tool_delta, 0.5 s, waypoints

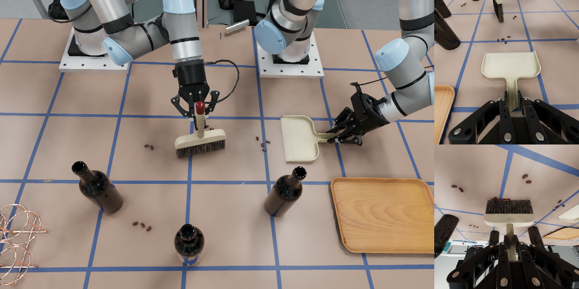R -21 654 433, 18 71 -68, 97 0 25, 20. L 407 777 478, -55 83 0, 0 1 100, 27. Camera 801, 4 87 49, 100 -4 0

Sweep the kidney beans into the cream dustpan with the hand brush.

R529501472502500502480 L501500500500500500473
